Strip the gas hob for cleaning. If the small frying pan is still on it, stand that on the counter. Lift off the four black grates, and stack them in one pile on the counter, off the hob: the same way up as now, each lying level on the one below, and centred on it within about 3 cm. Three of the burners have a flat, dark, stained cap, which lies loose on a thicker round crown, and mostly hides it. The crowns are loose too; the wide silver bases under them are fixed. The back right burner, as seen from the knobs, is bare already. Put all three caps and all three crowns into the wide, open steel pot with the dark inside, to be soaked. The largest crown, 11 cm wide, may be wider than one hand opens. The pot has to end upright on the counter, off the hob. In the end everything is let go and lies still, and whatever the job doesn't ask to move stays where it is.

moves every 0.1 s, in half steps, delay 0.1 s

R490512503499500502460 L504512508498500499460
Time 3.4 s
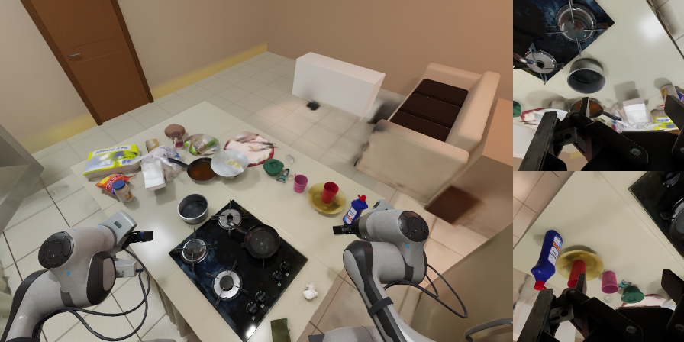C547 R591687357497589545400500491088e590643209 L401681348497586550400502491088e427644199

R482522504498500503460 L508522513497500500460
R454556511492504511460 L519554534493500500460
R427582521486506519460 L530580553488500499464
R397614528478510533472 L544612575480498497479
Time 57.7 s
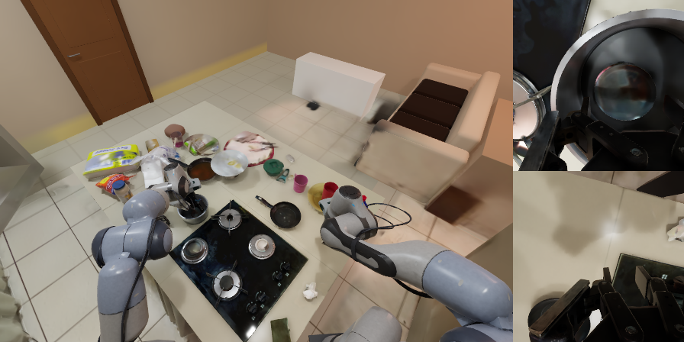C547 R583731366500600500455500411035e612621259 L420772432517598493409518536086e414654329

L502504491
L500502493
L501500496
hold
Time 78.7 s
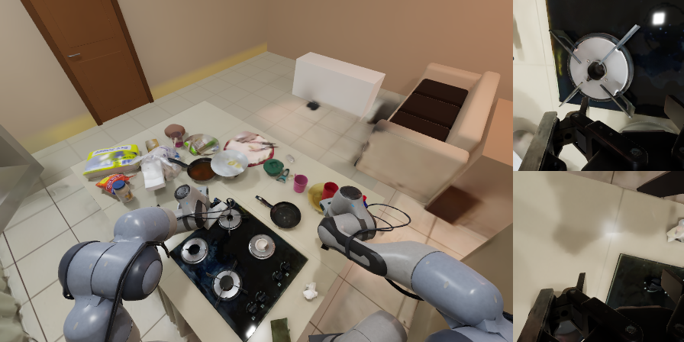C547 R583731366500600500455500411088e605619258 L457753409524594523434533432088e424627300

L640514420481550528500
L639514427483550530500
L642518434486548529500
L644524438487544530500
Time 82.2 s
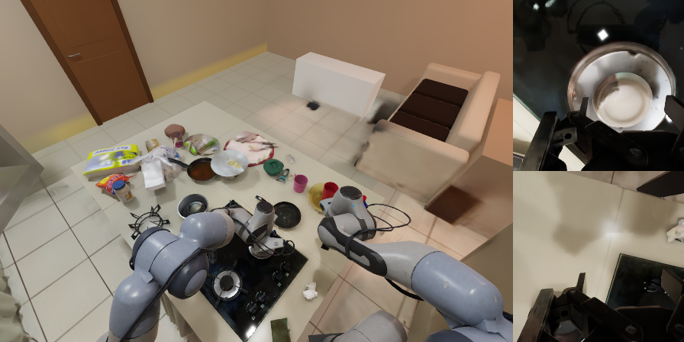C547 R583731366500600500455500411088e605619258 L513776381499600497402498478088e449641311

L506508505
L506504505
L506502505
L506502505
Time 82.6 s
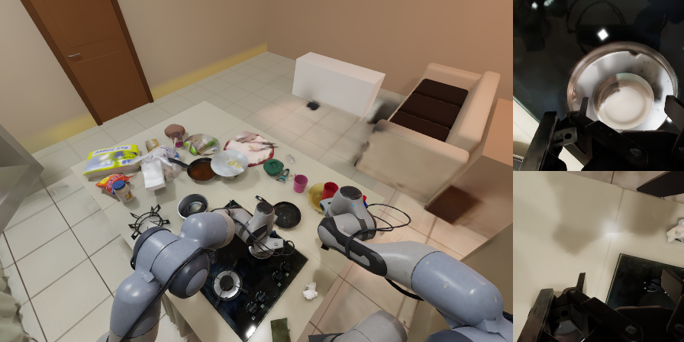C547 R583731366500600500455500411088e605619258 L513776381499600498402498478088e449641311

L505502506
L505504504502498497467
L502504501501498498467
L500502500501500498468
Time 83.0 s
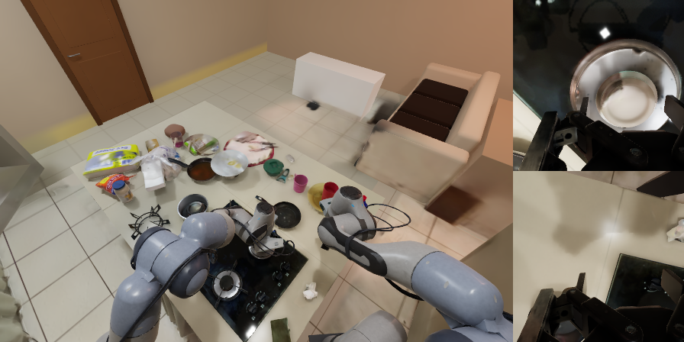C547 R583731366500600500455500411088e605619258 L513777381500600499402500478079e450641311

L498500499500500500484
L497500498500500500485
L498500496500500500485
L498500496500500500485
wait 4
L497500498
L497500498
L497500498
L497500498
L498500496
L497500498
L497500498
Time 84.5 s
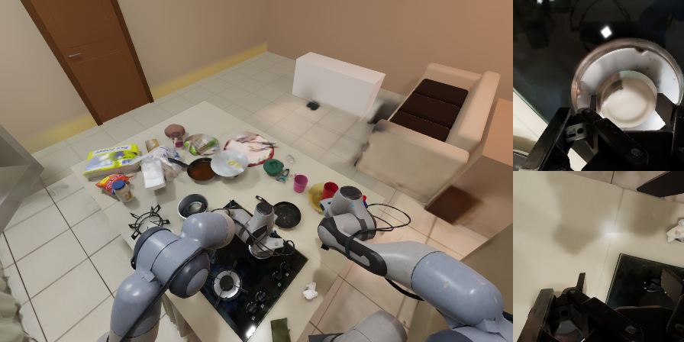C547 R583731366500600500455500411088e605619258 L514777382500600499403500478070e450641312

L497500498
L498500496
L498500496
L497500498
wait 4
L500488500
L500476500
L497438500
L496400502500498500490
L466376522501488498490
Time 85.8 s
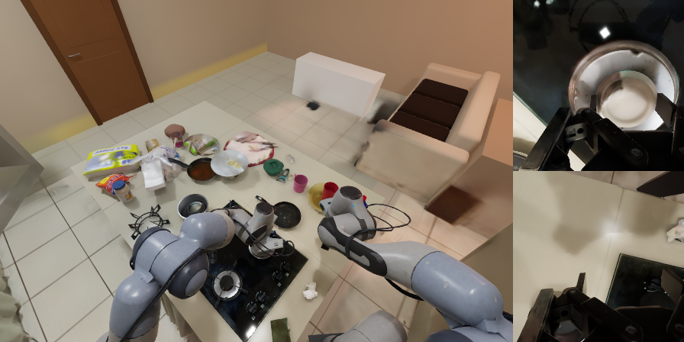C547 R583731366500600500455500411088e605619258 L513775381499600499403499478070e449640310

L437364538500480497490
L393392560498468496490
L362424574499460494490
L348452583499454494490
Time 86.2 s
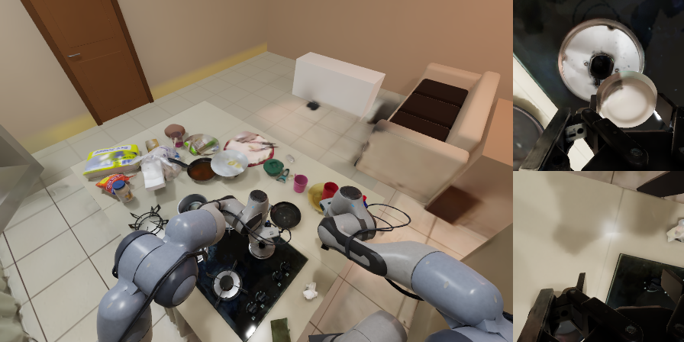C547 R583731366500600500455500411088e605619258 L502759387498600500405498467070e443633305

L348468583498450493490
L353472583498446493490
L361468583498444493490
L364464588500444493490
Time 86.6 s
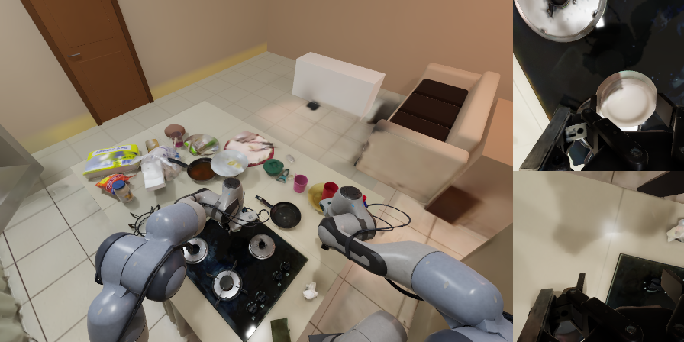C547 R583731366500600500455500411088e605619258 L475756400498600500417498444070e436631305

L367460595500446493490
L366464599500448493490
L365472604500452493490
L371484606499458492490
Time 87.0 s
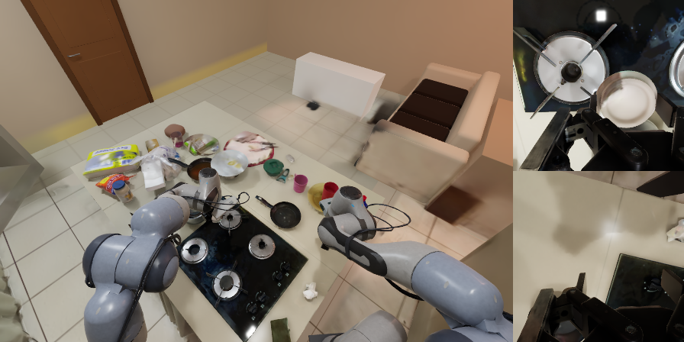C547 R583731366500600500455500411088e605619258 L450752411498600500436499424070e430631307

L377494608499464492490
L400506600499476492490
L418516593500486493490
L450536577500496493490
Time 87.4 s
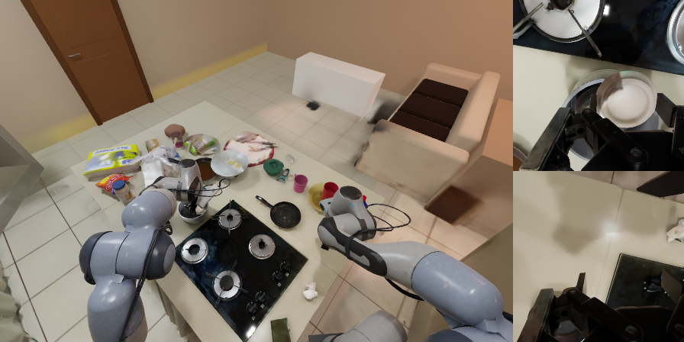C547 R583731366500600500455500411088e605619258 L428751421498600500451499413070e425635313

L472554564500502493490
L497564548500504493490
L512568541502504491490
L520562537504506491490
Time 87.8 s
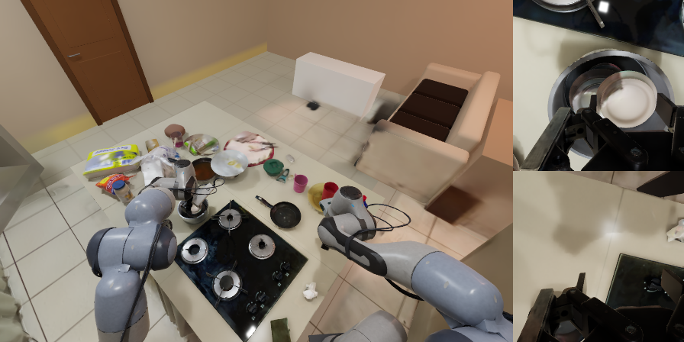C547 R583731366500600500455500411088e605619258 L421759426497600498453497412070e423641319

L521552536504506491490
L522538534504506491490
L523528532504506491490
L522514534504504491490
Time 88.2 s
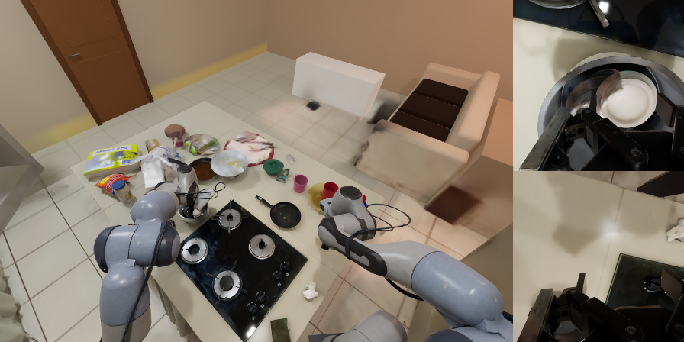C547 R583731366500600500455500411088e605619258 L422768426497600498453497412070e424645323

L520504533504504491490
L519498534506504492490
L519494534505506494490
L518494533505506494490
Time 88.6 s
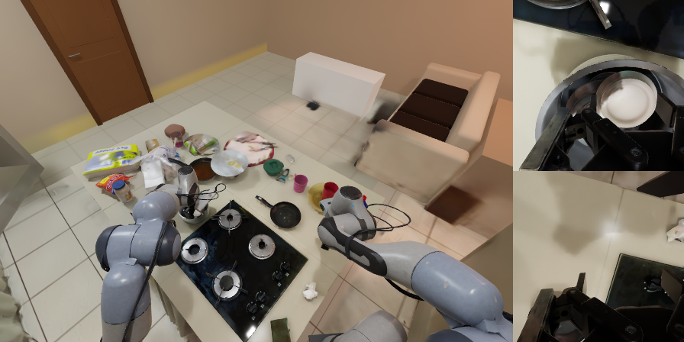C547 R583731366500600500455500411088e605619258 L422770426498600498453497412070e424646324

L519494532503506492490
L515498526503504492514
L508500519501502496508
L503502510500502497508
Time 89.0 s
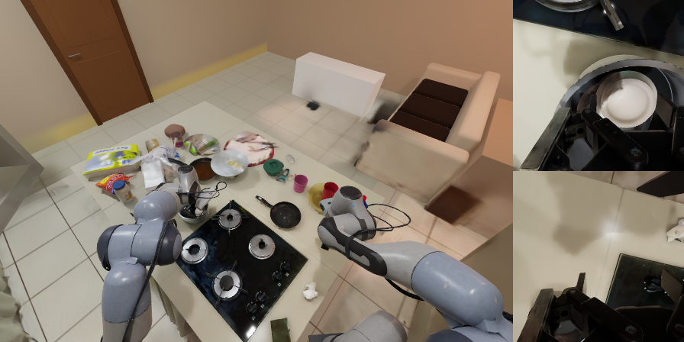C547 R583731366500600500455500411088e605619258 L424769429500600500452500413073e424647324

hold
hold
L498500493
L498498493
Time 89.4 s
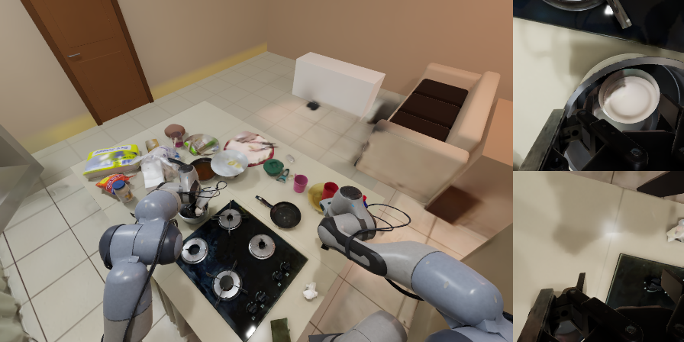C547 R583731366500600500455500411088e605619258 L425770431501600500451500413078e424649325

L499498494
L498498496
L500498497
L500498497
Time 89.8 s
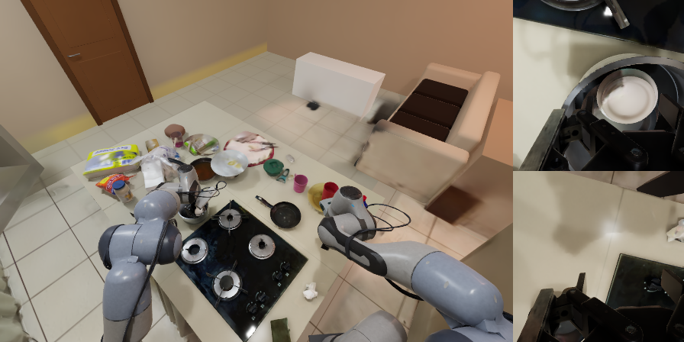C547 R583731366500600500455500411088e605619258 L424770430501600499451500413078e423648325

L500498497
L500498497
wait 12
L496488499
L492474501
L483452502
L475434506
L473410502502504501500
L472392497502506501500
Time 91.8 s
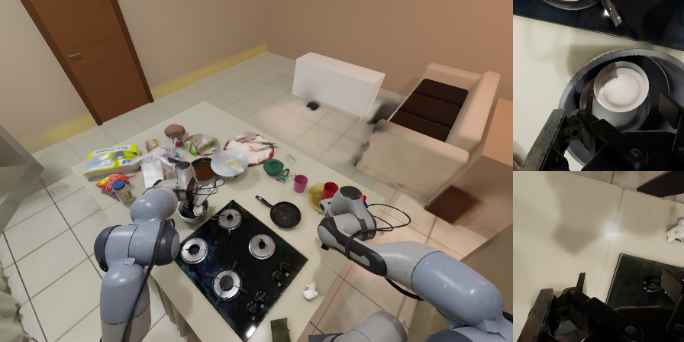C547 R583731366500600500455500411088e605619258 L422763430501600499451500413078e423645323

L503408462502520501460
L534430428502530501460
L569468387500548503460
L593494359500560503474
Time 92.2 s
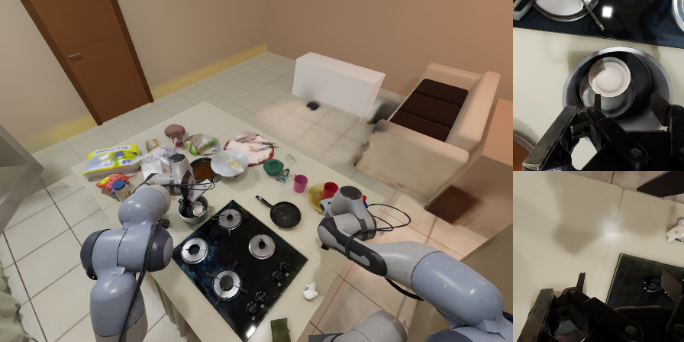C547 R583731366500600500455500411088e605619258 L422750428502600500444501417062e422639317

L601506348502572504489
L601510345504578505500
L597508347506584505500
L594504351508588506500
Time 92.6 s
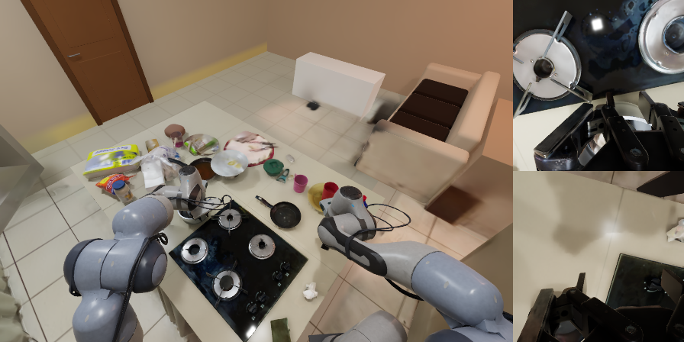C547 R583731366500600500455500411088e605619258 L440750404503600496417501445035e425628302

L593502352509590504500
L593502355508588503500
L594500358508584503500
L596500362509580502500
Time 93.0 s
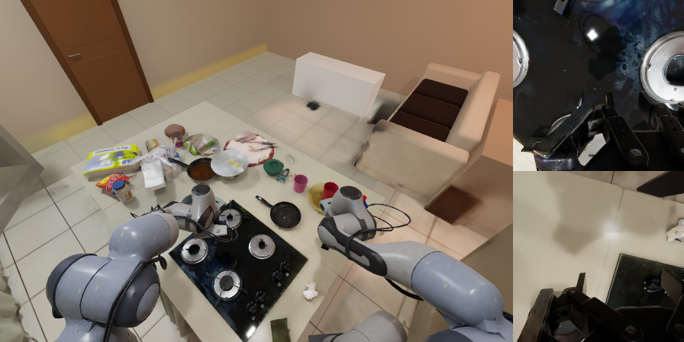C547 R583731366500600500455500411088e605619258 L456752380501600496401501488035e427621288

L592498374509570502500
L587496383508560499500
L575494406507544498500
L565494423505534496500
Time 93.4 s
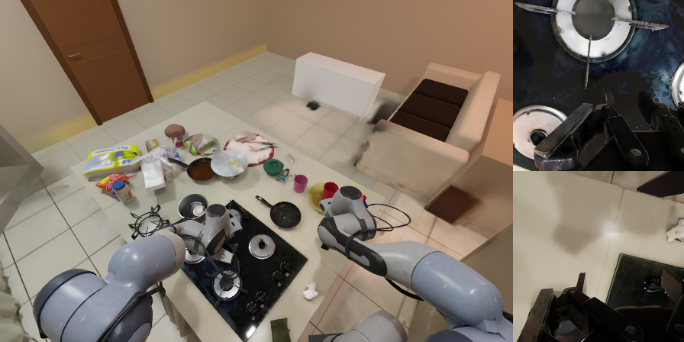C547 R583731366500600500455500411088e605619258 L470753359498600496403499525035e429618276

L548492453505522496500
L538492473506514495500
L526490492506506495500
L519490504506502495500
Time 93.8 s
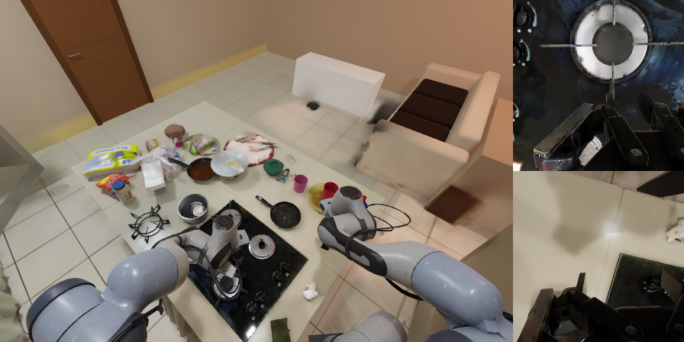C547 R583731366500600500455500411088e605619258 L476754349498600497407499537035e430617270

L516490509506500495500
L516490512505500494500
L516490509505500494500
L516488509504498495500
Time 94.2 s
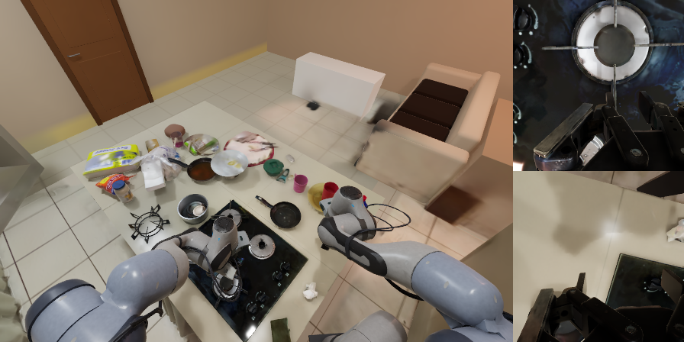C547 R583731366500600500455500411088e605619258 L476754349498600497408499538035e430617269

L513490510
L508492506
L506494505
L502498504
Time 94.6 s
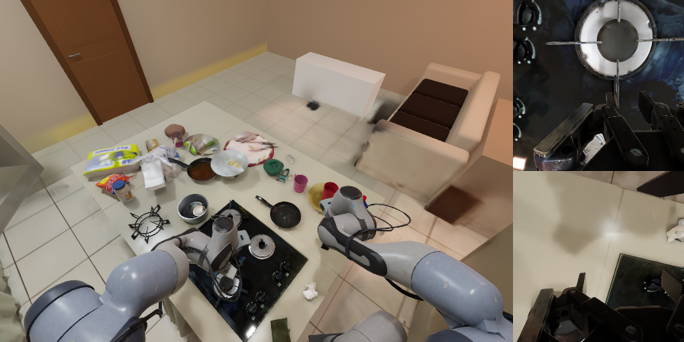C547 R583731366500600500455500411088e605619258 L478753350500600499408500538035e429617269

hold
hold
hold
hold
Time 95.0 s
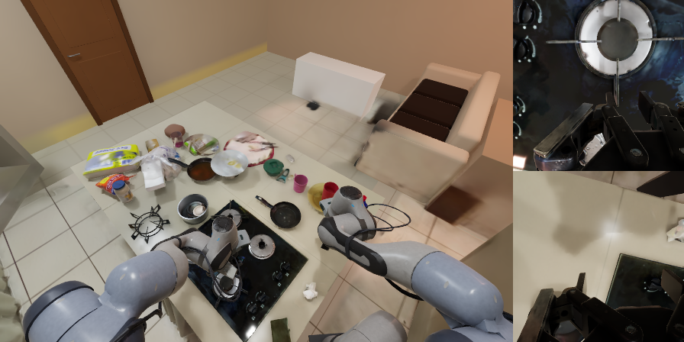C547 R583731366500600500455500411088e605619258 L477752350500600499407500538035e429617269

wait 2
L504512501
L503524500
L503552500
L503580500
L501594498
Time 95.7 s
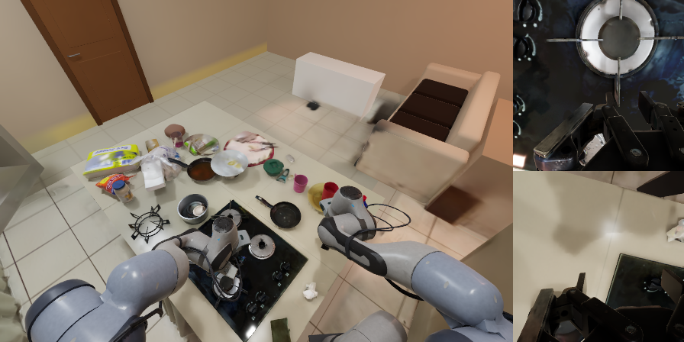C547 R583731366500600500455500411088e605619258 L478754350501600499407501537035e430617271

L498598499
L497582500
L494566501
L493548502
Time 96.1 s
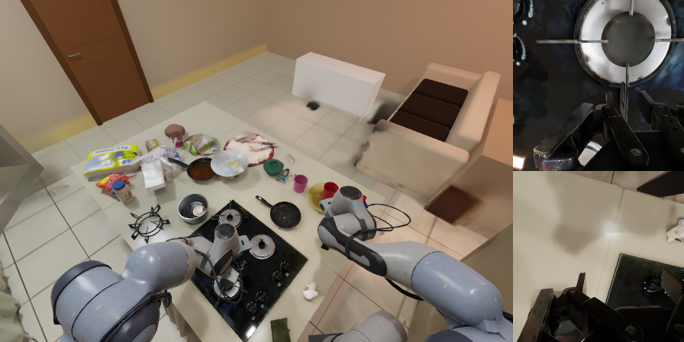C547 R583731366500600500455500411088e605619258 L479765350501600498407502536035e432619279

L495534504
L495522504
L496516505
L496512505
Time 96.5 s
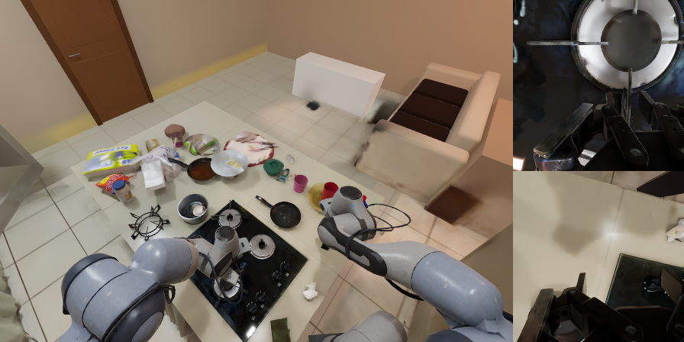C547 R583731366500600500455500411088e605619258 L478770349501600498407502536035e433621284

L496510505
L496510505
L496510505
L498510503502502501465
L498508503502502501465
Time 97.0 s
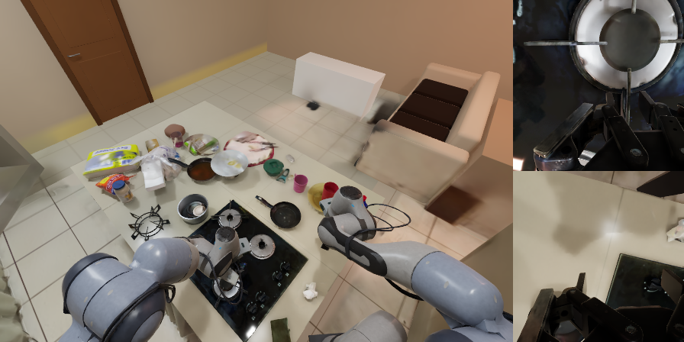C547 R583731366500600500455500411088e605619258 L478771350500600499407501537035e434621285

L498506503500502500465
L499502502500500500481
hold
hold
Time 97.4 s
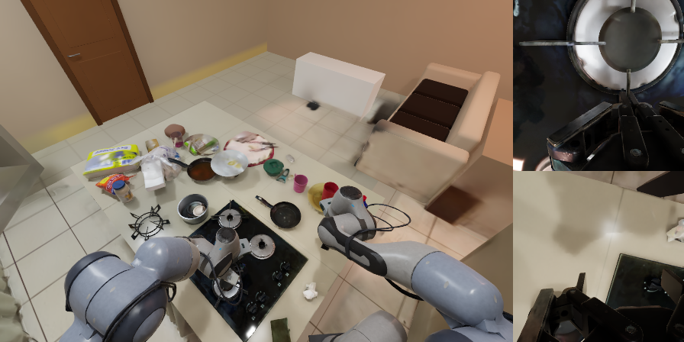C547 R583731366500600500455500411088e605619258 L478772350500600499407500537004e434621286

hold
hold
hold
hold
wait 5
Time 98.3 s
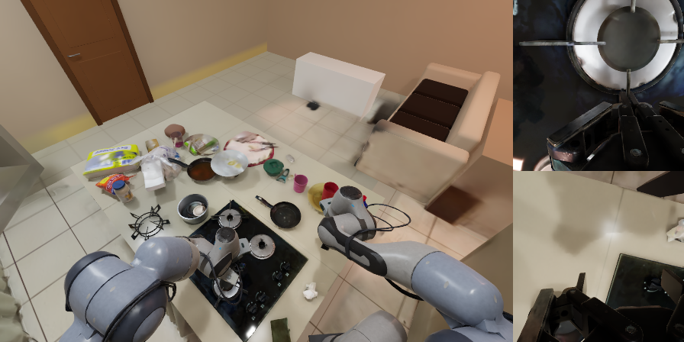C547 R583731366500600500455500411088e605619258 L478772350500600499407500537004e434621286

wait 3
L497490500
L497482500
L498466499
L498452499
L498414496
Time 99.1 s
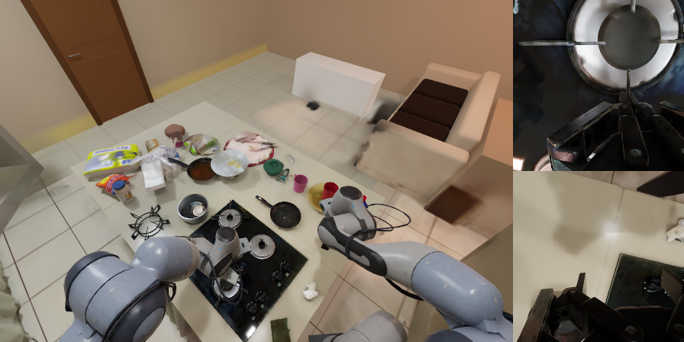C547 R583731366500600500455500411088e605619258 L478771351500600499407500537004e433621285

L496380495
L475356504500498500496
L454344511
L416374532501494498496
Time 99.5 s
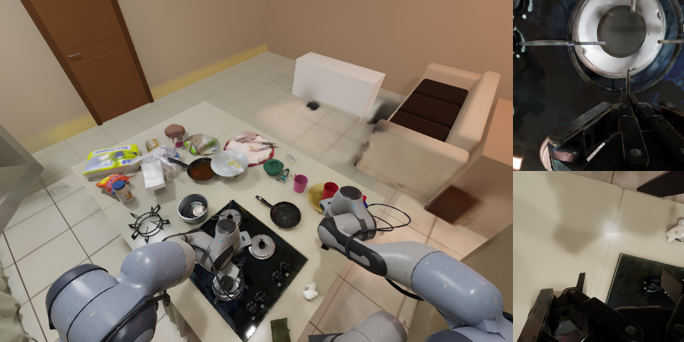C547 R583731366500600500455500411088e605619258 L479761352499600499407500536004e432618278

L386410549500490497496
L368446563498488496496
L363470570495486494496
L367480575494486495496
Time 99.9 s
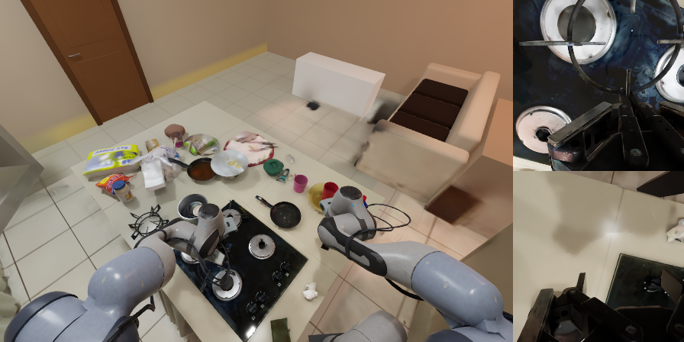C547 R583731366500600500455500411088e605619258 L461744362498600501405498530004e426616266

L370482577495486496496
L375484581495486496496
L374486585494484498496
L373488587494484498496
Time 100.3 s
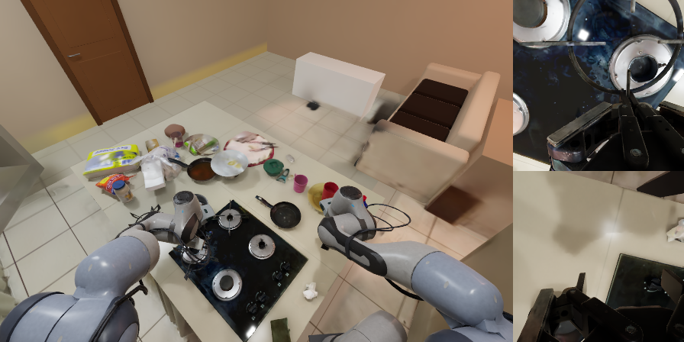C547 R583731366500600500455500411088e605619258 L439742374499600501402499521004e423617271

L370488590494484498496
L370488590496486499496
L369486592496486499496
L369488592496486499496
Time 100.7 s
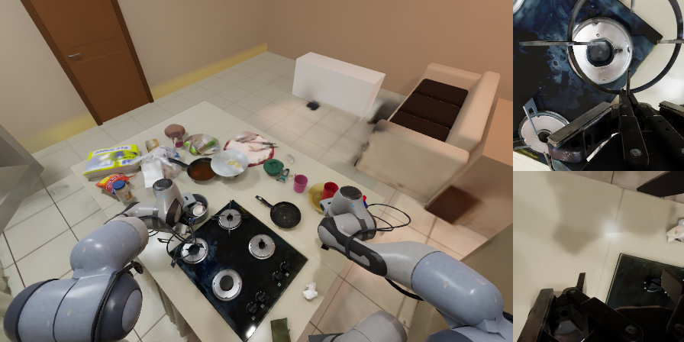C547 R583731366500600500455500411088e605619258 L418740387500600501400499510004e420618280

L369488592494486498496
L369492592494486498496
L369494595495486496496
L373496597495486496496
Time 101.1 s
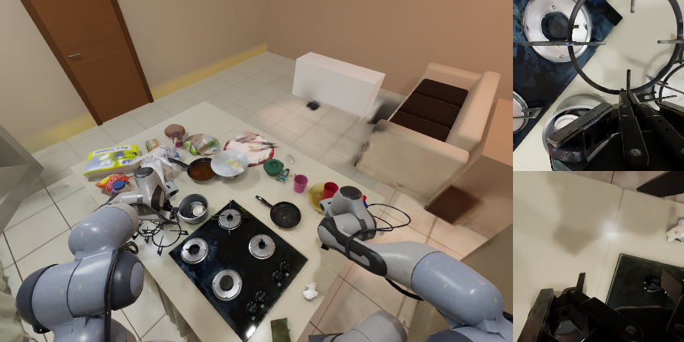C547 R583731366500600500455500411088e605619258 L396738399499600501400499499004e416622292

L376498599496488495496
L379500602498490493496
L381500603498490493496
L394504595498494493496
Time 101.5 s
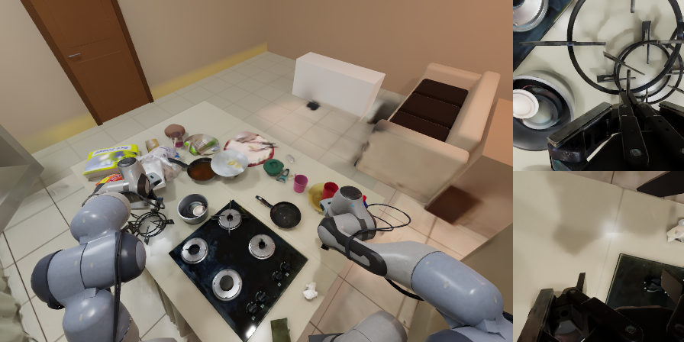C547 R583731366500600500455500411088e605619258 L374738412497600500400497491004e410630304

L407508591498496493496
L434524575500500493496
L455538564500502493496
L482548544500504493496
